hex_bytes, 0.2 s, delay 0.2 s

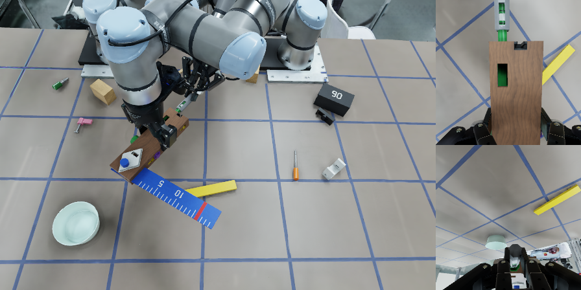R -46 572 494, -41 70 -59, 82 0 -57, 18. L -130 572 347, -1 100 -2, 82 0 -57, 63. Camera 803, 4 86 51, 100 -5 0

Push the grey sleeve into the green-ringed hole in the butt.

7EC804816800800800FFF800800800800800800BD0
